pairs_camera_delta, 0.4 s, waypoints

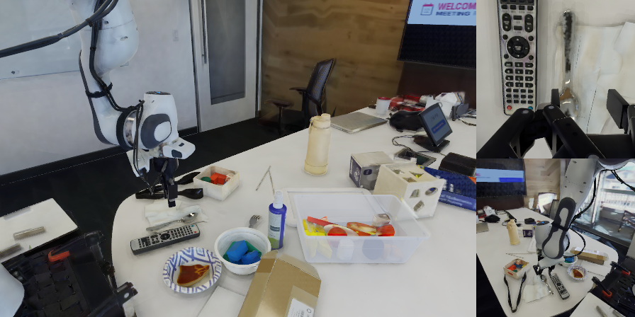R -219 132 943, -2 90 43, -45 -39 80, 52. Camera 636, 0 -90 -45

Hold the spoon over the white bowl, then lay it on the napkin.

position x=-4 y=-21 z=-26 rotation rx=+0.3 ry=-0.2 rz=+0.6 grip=+36
